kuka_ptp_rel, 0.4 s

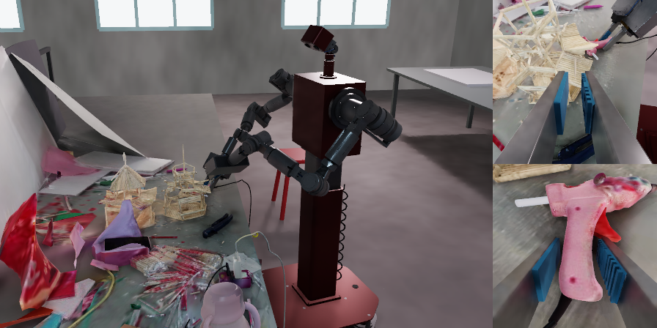R joints 128 -39 10 105 15 -40 -126, 420 -317 17, 59 27 -76, 43 -90 1, 35. L joints -127 -92 146 -89 -42 59 21, 462 -46 186, 22 -76 -61, -98 -19 -11, 12. Camera 950 1678 888, -32 -88 -34, -94 34 0

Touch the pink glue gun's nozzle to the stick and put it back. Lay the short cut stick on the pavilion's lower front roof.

R: PTP_REL {A1 1.21, A2 1.85, A3 0.45, A4 3.87, A5 1.93, A6 -2.32, A7 -0.55}
R: GRIP(54.7)
L: GRIP(11.8)
